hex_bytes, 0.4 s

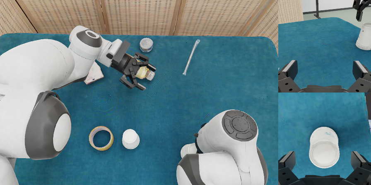R 200 739 105, 0 100 0, -28 0 -96, 85. L 35 731 376, 85 32 -42, -44 0 -90, 85. Camera 860, -1 92 40, 100 1 0

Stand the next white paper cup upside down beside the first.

7ED80B95B800800800010800800800800800800005
